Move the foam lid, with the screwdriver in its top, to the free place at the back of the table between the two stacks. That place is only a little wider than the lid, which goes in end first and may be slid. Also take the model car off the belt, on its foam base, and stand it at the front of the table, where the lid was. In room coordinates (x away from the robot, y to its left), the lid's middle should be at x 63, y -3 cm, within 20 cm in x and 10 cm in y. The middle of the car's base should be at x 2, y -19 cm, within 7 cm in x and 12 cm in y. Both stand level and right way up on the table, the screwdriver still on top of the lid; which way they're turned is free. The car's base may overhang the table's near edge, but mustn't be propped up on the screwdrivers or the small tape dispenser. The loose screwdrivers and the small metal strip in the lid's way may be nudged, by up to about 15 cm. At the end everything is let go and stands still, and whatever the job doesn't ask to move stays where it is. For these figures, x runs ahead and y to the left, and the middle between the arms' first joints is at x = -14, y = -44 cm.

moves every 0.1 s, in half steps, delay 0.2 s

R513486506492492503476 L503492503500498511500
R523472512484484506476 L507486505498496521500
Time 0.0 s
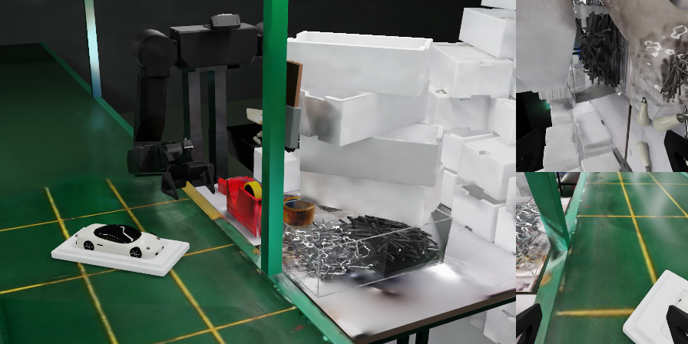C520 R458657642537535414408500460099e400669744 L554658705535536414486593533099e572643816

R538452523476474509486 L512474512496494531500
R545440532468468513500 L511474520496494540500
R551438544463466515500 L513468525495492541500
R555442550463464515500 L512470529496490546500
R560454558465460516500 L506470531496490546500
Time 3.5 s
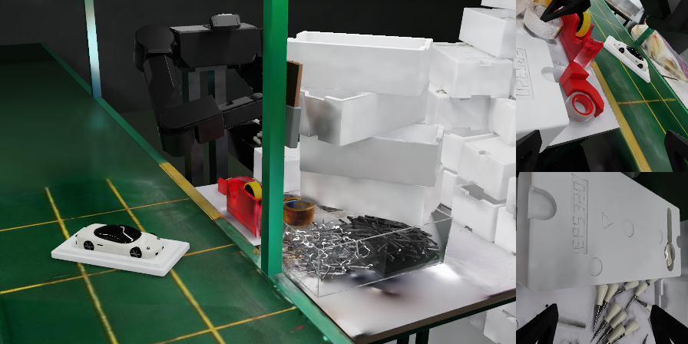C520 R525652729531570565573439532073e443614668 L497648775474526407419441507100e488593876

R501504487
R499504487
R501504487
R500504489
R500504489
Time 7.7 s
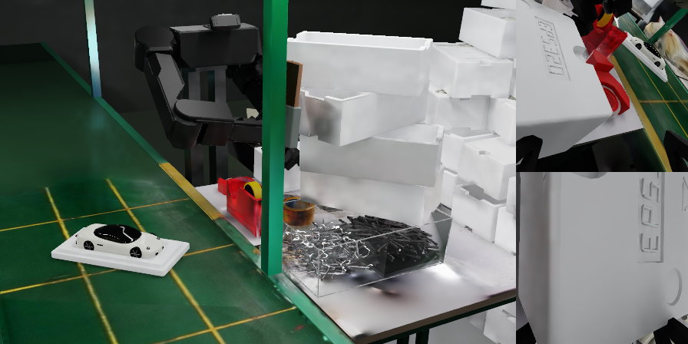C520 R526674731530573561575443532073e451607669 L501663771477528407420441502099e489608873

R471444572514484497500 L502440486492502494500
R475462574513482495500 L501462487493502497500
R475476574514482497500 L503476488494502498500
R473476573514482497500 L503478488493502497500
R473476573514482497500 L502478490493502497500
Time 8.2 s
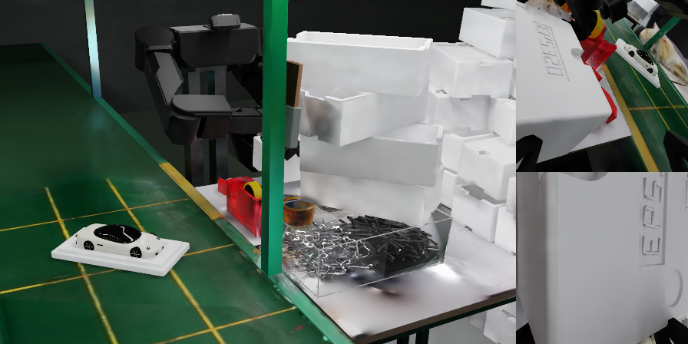C520 R525667731531574560576443531073e450604667 L501654770478526406420440502099e488602875

R472478575514482497500 L502478490493502497500
R472478575514480497500 L502478490494502498500
R472478575514480497500 L502480490494502498500
R472474571516486498500 L510474482493500497500
R470468565518492499500 L515468474493498497500
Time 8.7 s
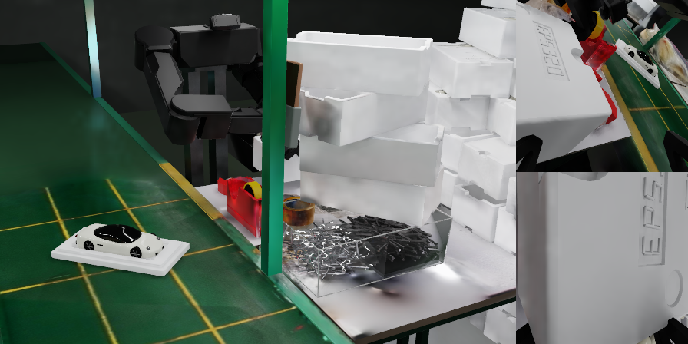C520 R525667731531573560576443531073e450604667 L501654770478526406420440502099e488602875

R473466552522500501500 L528464460493494495500
R480468541522506499500 L535466450492494494500
R488474538524512499500 L542466442487494494500
R493476543527514498500 L547466442487494494500
R499476554528512497500 L549468447490494493500
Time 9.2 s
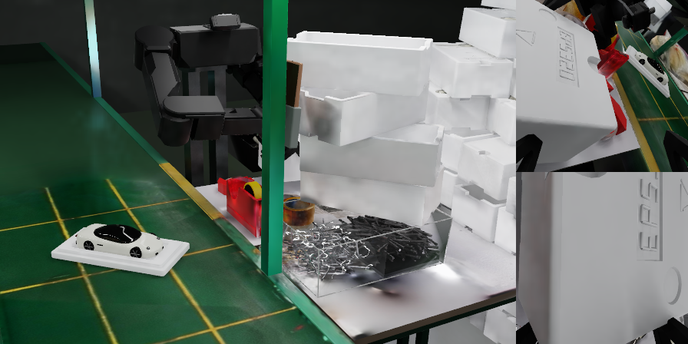C520 R525665726538572558580443518073e444605666 L507653765485529405420440494099e489605874

R504476563527512494500 L546466452487494494500
R508472569527514492500 L546466454487496494500
R511470572527514492500 L546470452492496494500
R518466571526514489500 L549470447492498494500e535568474
R526460572525512487500 L548468444489498495500
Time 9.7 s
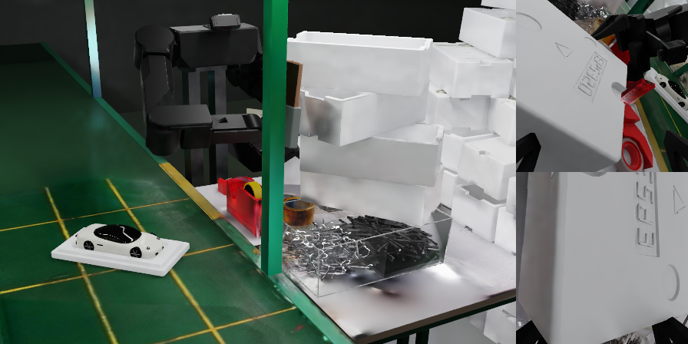C520 R527665720553567551581442491073e435613666 L523653758499530404421441483099e494617871

R533458575526512485500 L550472445490498493500
R539458577526510485500 L546474448492502494500
R546458581526508485500 L546478448493502497500
R554456582522508483500 L549480447493502497500
R560454584520506483500 L546482448493504497500
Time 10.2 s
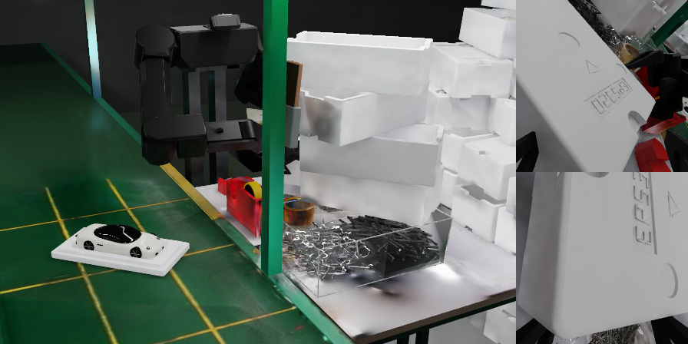C520 R533665716568562540574442466073e432621670 L541653749510530405422443474100e502631864

R561452585523504482500 L542484448494504498500
R568452586521504481500 L544486447494504498500
R574450586520504483500 L545486445494506498500
R579448586519504482500 L543490446496508498500
R580446587519504480500 L540488447496506498500
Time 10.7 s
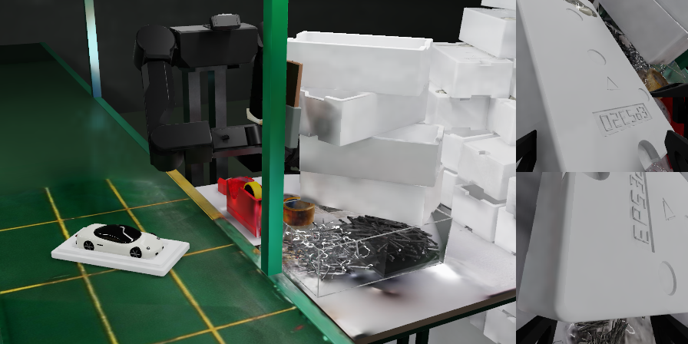C520 R543665715577557530563441450073e435628674 L559653742519530407424445466100e513642856

R577448583519504480500 L537492444497506501500
R579450575517506481500 L535494439499506502500
R573450568516506483500 L526496439499508502500
R568454566516504483500 L514498441502510501500
R555458560515500485500 L497502446503512503500
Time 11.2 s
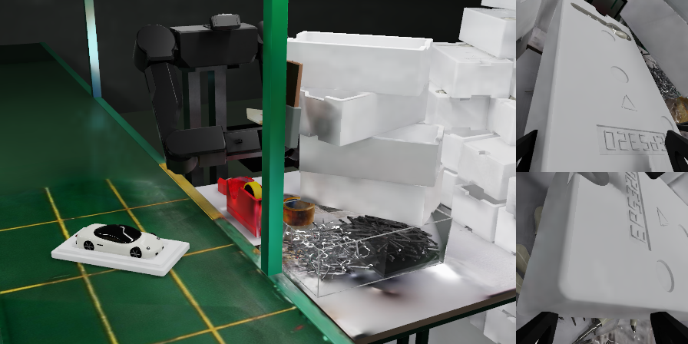C520 R558664716584551518550442436073e444635681 L582654734529532410427446458101e529650844

R545462552514498488500 L483500449504512502500
R534460554509494489500 L465498459500514500500
R527458559509492489500 L457496468498516499500
R523456562509490489500 L451496472498518499500
R523456562510490487500 L451496472499518502500
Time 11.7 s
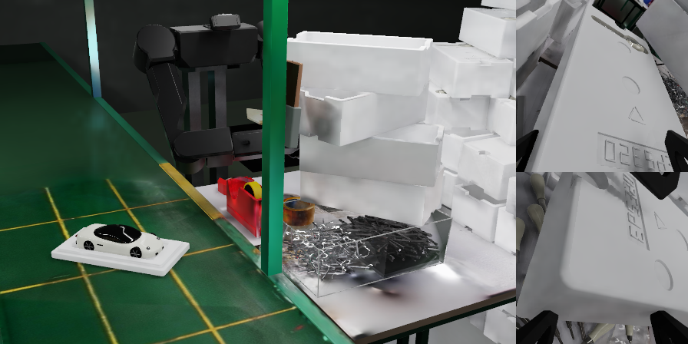C520 R564664715586550514544444430073e449637685 L591655729533535412430446453101e537653837

R523456562510490487500 L451494472499518502500
R523456562510490487500 L451494472497516501500
R523456562508490486500 L451494472497516501500
R523456562507490488500 L451494472497516501500
R532456553510490487500 L462496462499516502500
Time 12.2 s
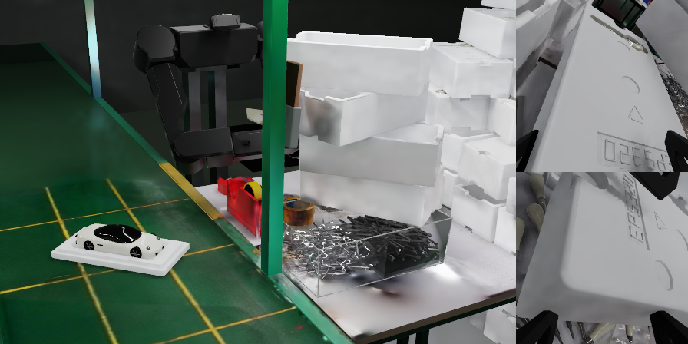C520 R564664715586550514544444430073e449637685 L591656729532535412430447453101e538653837

R540458543512490488500 L473500451501514503500
R552460527515492489500 L484502435506514502500
R558458518515492489500 L490502426506514502500
R560460508511494489500 L494502421504514502500
R556462507511494489500 L496506424506512501500
R555470499510494491500 L499510426506510501500
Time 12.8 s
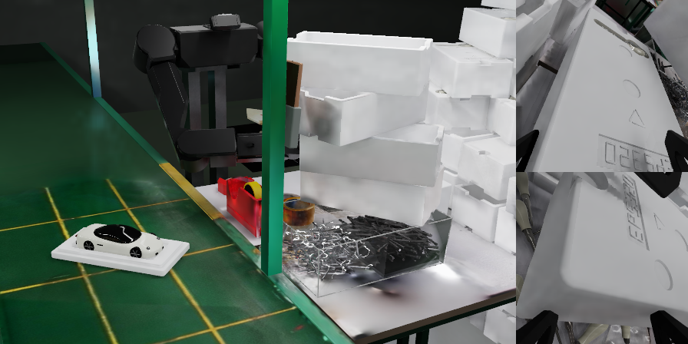C520 R569666709586549515543448426073e452635685 L597657722532539413431446451101e544655829

R554472491509496493500e550462500 L505508426504508500500
R554478491504496491500 L509516432501506498500
R552484490498496488500 L507524438497508497500
R535498509494496489500 L495542465495506496500
R524504521488496488500 L488550488492504494500
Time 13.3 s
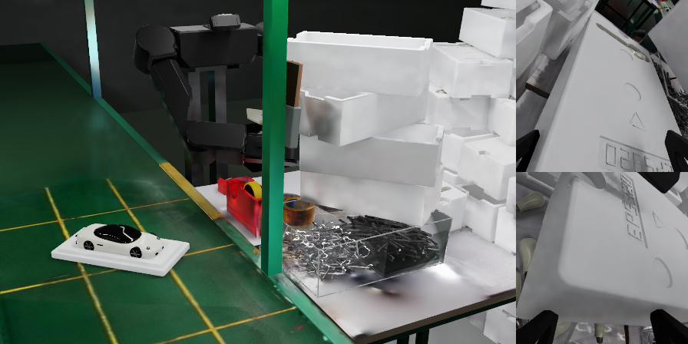C520 R576668696587547515540450423073e459628683 L605658708533539414431447450101e553657816

R514506534491494490500 L478552501494504498500
R510506537497494492500 L475554509500504500500
R498514521499496497500 L487542514504502502500
R487524505500498500500 L500536520507498505500
R474522504 L509530524507486505500
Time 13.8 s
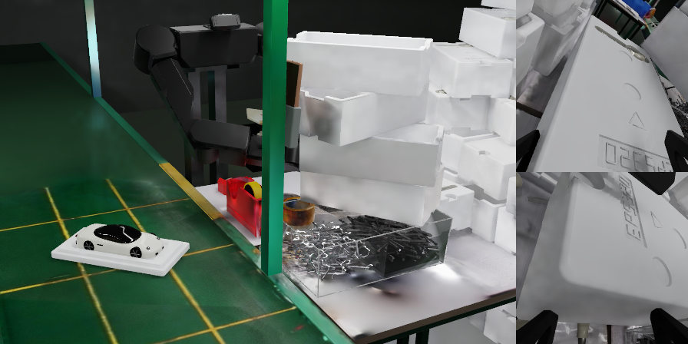C520 R579670692590543510536441427073e461627684 L607660705535527410427448456100e552658815

R464518508e470508489 L515518526505476504500
R471512512e474506489 L506508518504486500500
R490498519 L497498507
R505490524 L497500507
R505490524 L499502508
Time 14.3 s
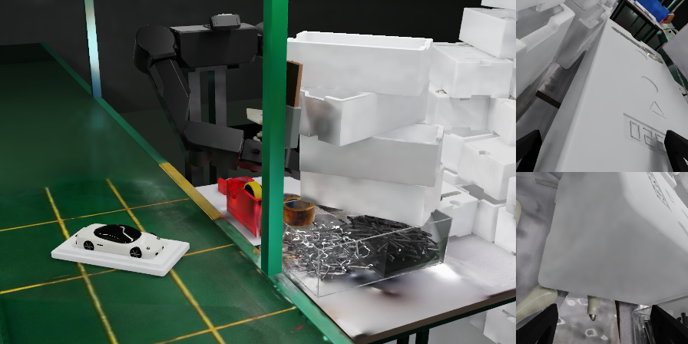C520 R573674689589545509536442427073e457628682 L609664707542531415434446448100e549659814

R506492522 L499500508
R506492518 L499502508
R503496512 L499502508
R501500507 L499504506
hold
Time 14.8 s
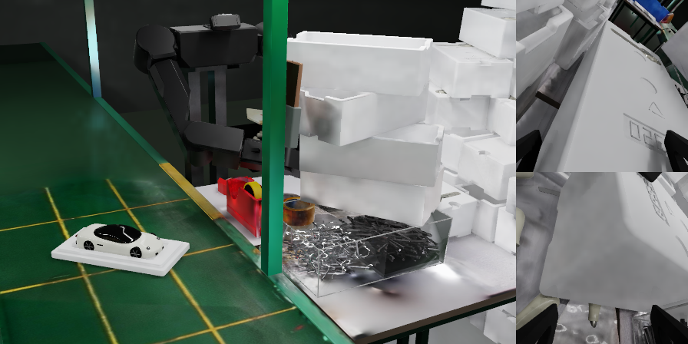C520 R574672692590543510537441428073e457628682 L609664708542531415434447448100e549659814

hold
hold
hold
hold
hold
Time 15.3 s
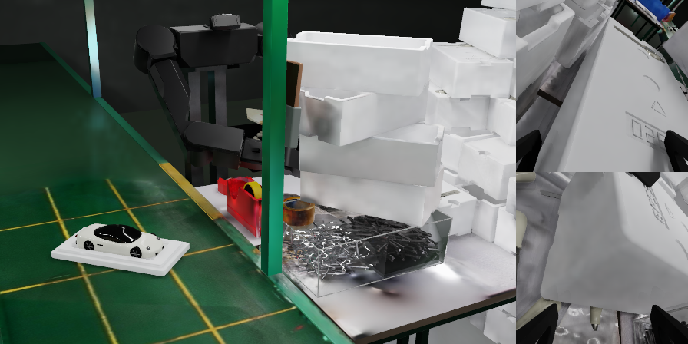C520 R574672692590543511537441428073e457628682 L609664708543531415434447447100e548659815

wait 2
R483490514 L490496518
R465480531 L480492537
R436456547503498499500 L469492558
R417444543504500500500 L461492566499500497500
R399422533512508503526 L454496563502504490500
R390406523519516506526 L451504558506506485500
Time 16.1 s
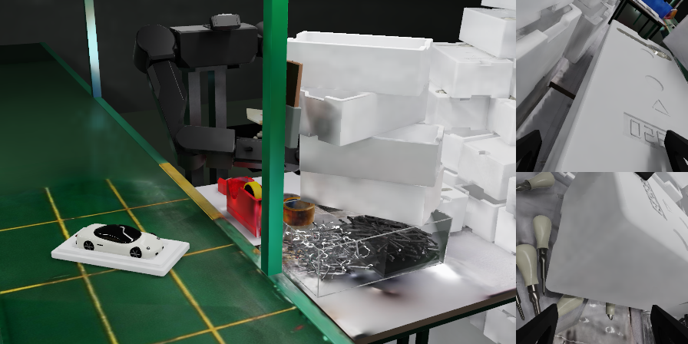C520 R568671697588546509538442428073e451631681 L606664715543532416433449446100e546658821

R382406506523522508516 L456516527512508477500
R376420490525526513500 L461528499516510472500
R371442475526528515500 L455544474515514474500
R371454466528530516500 L450568474521514476500
R367464460525530517500 L459588469523512486500
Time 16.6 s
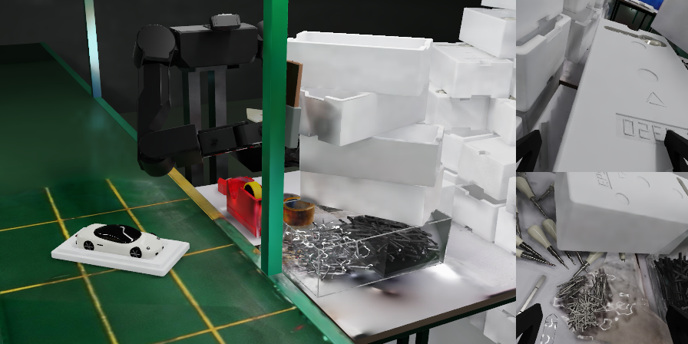C520 R537655699581559501528463412098e423634677 L597661724546527415419473448100e540654834

R368468459523528517500 L464606463526510496500
R367472454522526516500 L475616463524508506500
R369476450520526515500 L488622473525504513500
R366480447515526515500 L498624484528504516500
R366482447513524514500 L503626488527504518500
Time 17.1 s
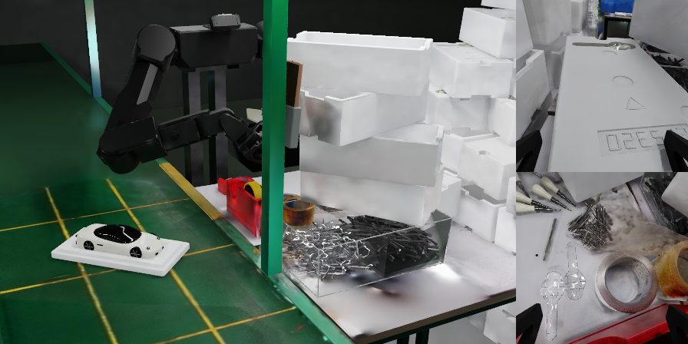C520 R505650688568573498508490401098e396630678 L593658715546517413412494452099e544655829

R367486445513520516500 L517628486526506520500
R369490440508520517500 L525628482526508520500
R370496433504520515500 L535628474527508518500
R370500433504518515500 L543622466527506518500
R369508424503518514500 L540612456523502517500
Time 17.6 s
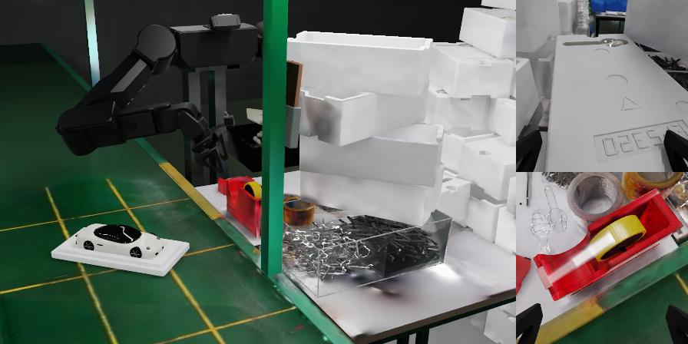C520 R473648676556583496490502401098e369617684 L598659707540518410409495459099e551655823

R500500500500500500500 L500500500500500500500
R500500500500500500500 L500500500500500500500
R520488519499488491500 L481510518
R470494485498504504500 L494508504
R486496487 L497508503e495502502
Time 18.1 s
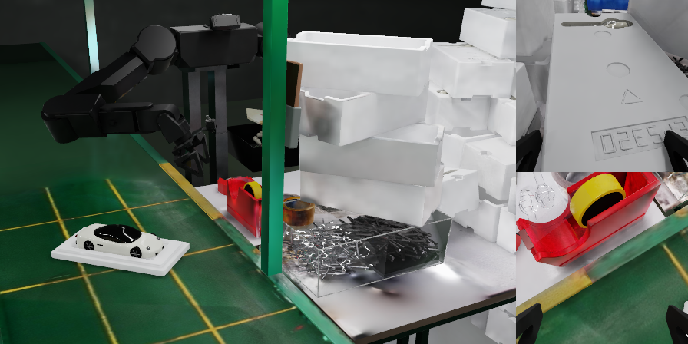C520 R462649671554584497488504401098e359609688 L601659704538518409408496461099e555654820

R499496493 L497508501
R497496492 L497506501
R499496493 L497506501
R497498492 L497502501
R497500492 L497498501
R498500495 L499492502
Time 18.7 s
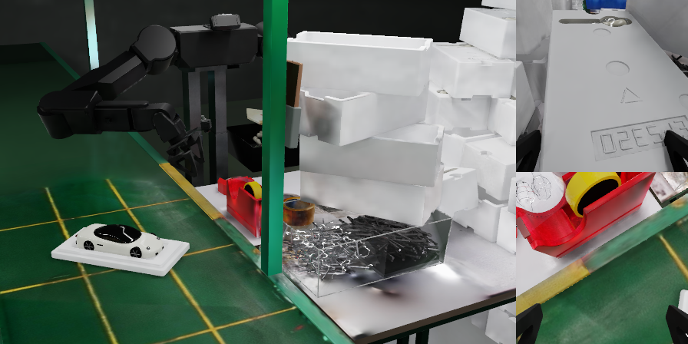C520 R458649671552585496487503401098e357606689 L600660704537519409408497461099e555654820

L499490502504498502500
L498490504506498502500
L498484504504498502500
L499480508504498500500
L495478511504496500500
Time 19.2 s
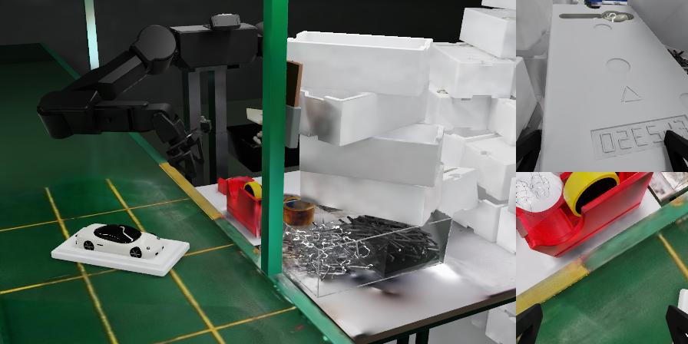C520 R458649670552585496487504401098e357606689 L600660705538524411408497460099e555654821

L489478526506496501500
L481478535506498501500
L476484542504498500500
L478486536503498499500
L483490530
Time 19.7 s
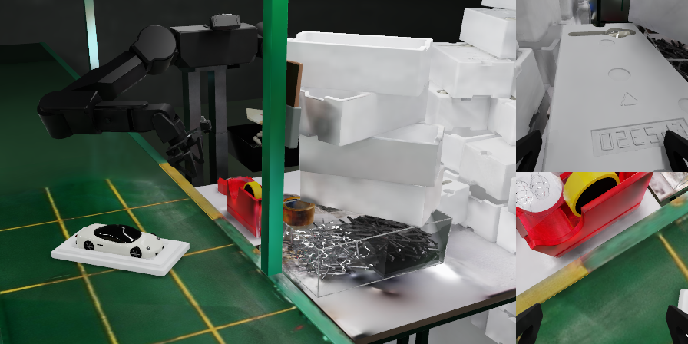C520 R458649670552585496487504401098e357606689 L597657711540531414410498457099e553653825

L486490522501500498500
L490492518
L492494514500498500500
L494496513
L491498511
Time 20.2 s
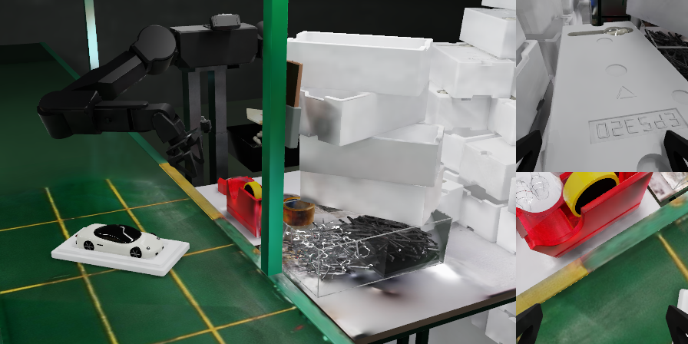C520 R458649670552585496487504401098e357606689 L594657718541533415410500457099e550651832

L491500511
L491500511
L492498508499498502500
L494498504
L496496500
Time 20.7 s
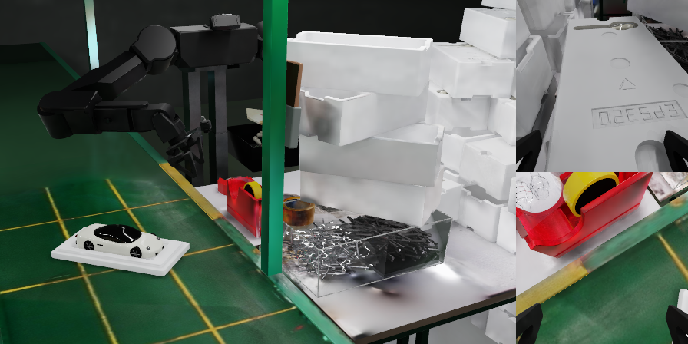C520 R458649670552585496487504401098e357606689 L592657721541534415410501457099e549650835

hold
hold
L504498502
L510500502
L515502504499496502500
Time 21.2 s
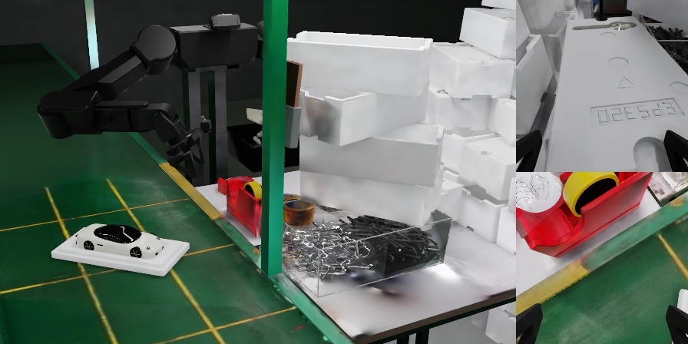C520 R458649670552585496487504401098e357606689 L592657721541534415410501456099e548650835

L514502504
L514500504
L516502503499496502500
L520506504
L518504503
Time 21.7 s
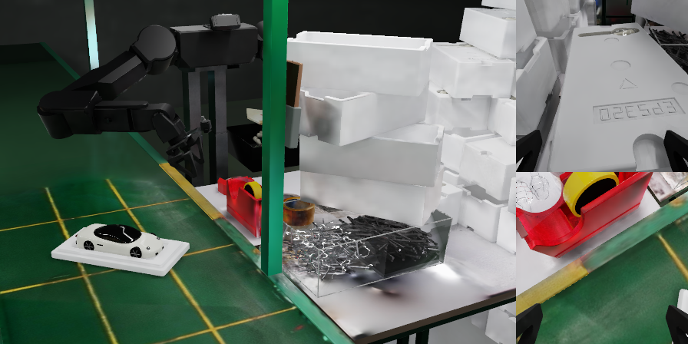C520 R458649670552585496487504401098e357606689 L594656722543533416411501455099e548650835

L521502502500496500500
L520500498
L523500497500496500500
L522500499
L524496495
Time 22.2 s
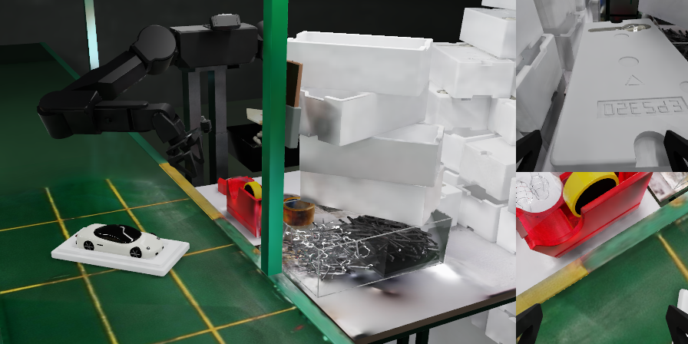C520 R458649670552585496487504401098e357606689 L596657723544533417412500453099e548650835

L525494491498496499500
L529492488
L524494489
L523494486498498499500
L522494483
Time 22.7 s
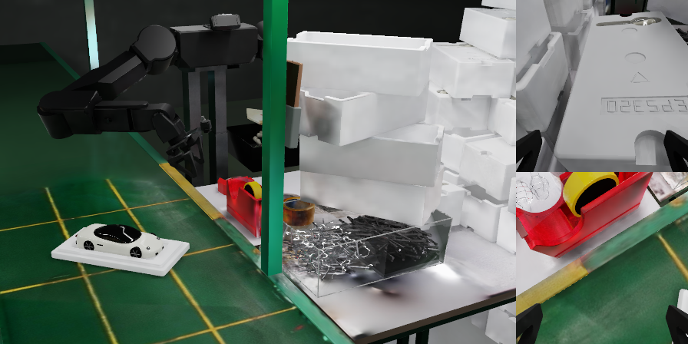C520 R458649670552585496487504401099e357606689 L599658723547534418413500451099e548650834

L523492482498496499500
L520492485
L513494486
L507496488
L507496490
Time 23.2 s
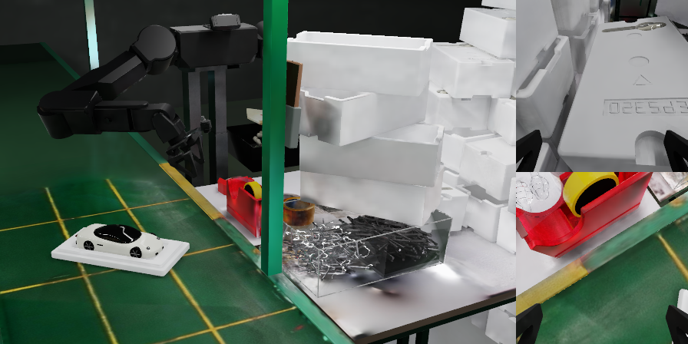C520 R458649670552585496487504401099e357606689 L602658722549533419415500448099e550651832

L505494489
L507496490
L506496492
L504498495
hold
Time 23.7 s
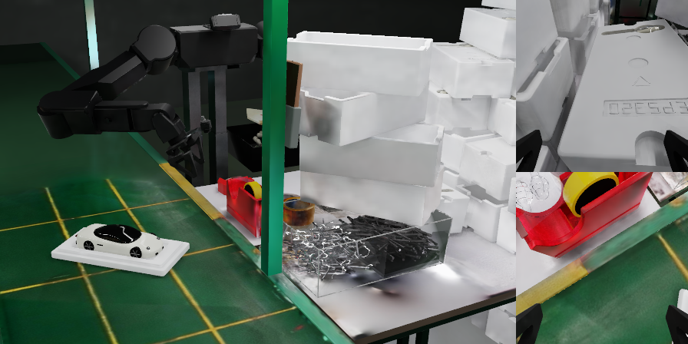C520 R458649670552585496487504401099e357606689 L603657721549533419414500448099e550651831

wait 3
L500490500
L500484500
L498470499
L496464500
L484456506496506498500
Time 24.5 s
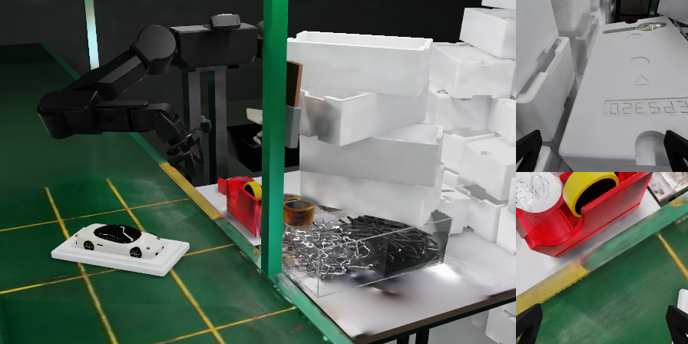C520 R458649670552585496487504401099e357606689 L604657721549535420415501448099e551651831

L475456513496510498500
L475470522499508497500
L472494525500506500500
L475504524
L479500519498504504500
